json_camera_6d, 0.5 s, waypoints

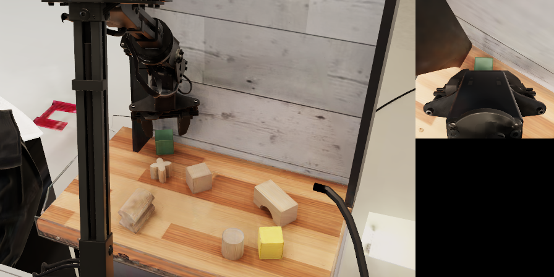R -64 -19 836, -5 55 83, 99 -8 11, 42. Camera 541, 0 -80 -60
{"arm": {"position": [-0.064, -0.019, 0.836], "rotation": [-0.129, -0.829, 0.543, 0.991, -0.082, 0.110], "gripper": 0.042}}

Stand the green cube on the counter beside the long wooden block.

{"arm": {"position": [-0.067, 0.007, 0.858], "rotation": [-0.086, -0.871, 0.483, 0.996, -0.057, 0.075], "gripper": 0.042}}
